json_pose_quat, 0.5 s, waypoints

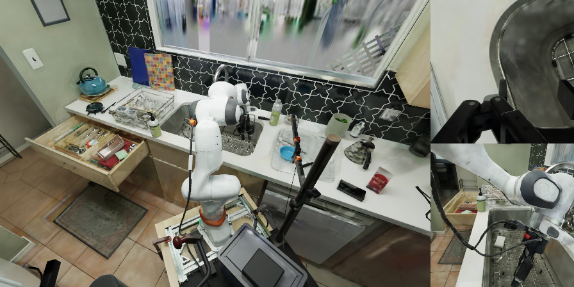R 323 -406 296, -55 10 -83, 82 28 -51, 56. Camera -439 200 1169, 65 -32 -69, -44 -90 1
{"arm": {"position": [0.323, -0.406, 0.296], "rotation": [0.259, -0.587, -0.756, 0.135], "gripper": 0.056}}

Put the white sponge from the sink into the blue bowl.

{"arm": {"position": [0.417, -0.323, 0.215], "rotation": [0.269, -0.644, -0.712, -0.074], "gripper": 0.008}}
